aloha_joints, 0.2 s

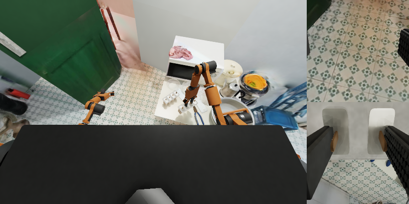R joints 133 -84 -108 -71 14 123 -16, 394 -277 197, -18 -11 -98, 51 -86 0, 44. L joints -79 -88 104 -100 16 45 -19, 538 398 138, 71 1 -70, -1 -100 -3, 73. Torso joints 110. Base. Camera 59 -2 947, 42 0 -91, 0 -100 0
[-1.377, -1.542, 1.813, -1.746, 0.282, 0.794, -0.330, 1.00, 2.319, -1.469, -1.887, -1.241, 0.239, 2.142, -0.285, 0.60, 0.110, 0.000, 0.000, 0.000]

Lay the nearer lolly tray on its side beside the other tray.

[-1.377, -1.542, 1.813, -1.746, 0.282, 0.794, -0.330, 1.00, 2.319, -1.459, -1.882, -1.260, 0.246, 2.158, -0.292, 0.28, 0.110, 0.000, 0.000, 0.000]
